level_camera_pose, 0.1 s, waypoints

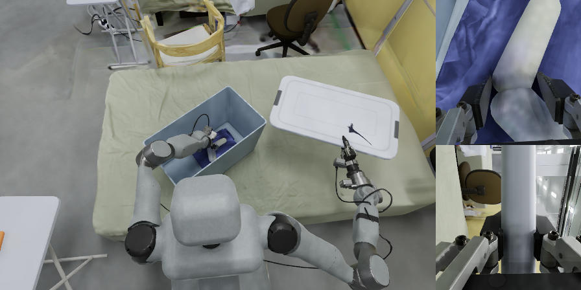R 578 1141 615, -8 0 100, 0 -100 0, 22. L -60 1473 749, 20 93 32, 87 -2 -50, 46. Camera 1530, -2 89 46, 100 2 0
R644785404492500600500400500022 L485868437520593532587498450046

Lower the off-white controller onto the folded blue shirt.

R644785404492500600500400501000 L485869437520593531587498450000
